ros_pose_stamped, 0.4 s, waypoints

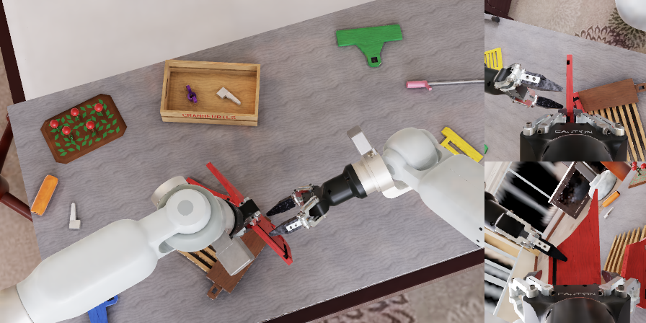R 430 -103 265, -15 95 -27, 57 -14 -81, 100. L 434 -78 284, 11 -38 -92, -36 85 -39, 10. Camera 164 15 1458, 32 -8 -95, -25 -97 0
right_pose: {position: {x: 0.4296, y: -0.1031, z: 0.2648}, orientation: {x: -0.744, y: -0.283, z: -0.121, w: 0.592}}
right_gripper: {position: 0.0997}
left_pose: {position: {x: 0.4341, y: -0.0782, z: 0.2843}, orientation: {x: -0.191, y: 0.961, z: -0.199, w: 0.016}}
left_gripper: {position: 0.0100}

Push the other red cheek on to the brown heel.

right_pose: {position: {x: 0.4336, y: -0.1220, z: 0.2670}, orientation: {x: -0.747, y: -0.280, z: -0.122, w: 0.590}}
right_gripper: {position: 0.1010}
left_pose: {position: {x: 0.4341, y: -0.0782, z: 0.2843}, orientation: {x: -0.190, y: 0.961, z: -0.199, w: 0.016}}
left_gripper: {position: 0.0000}
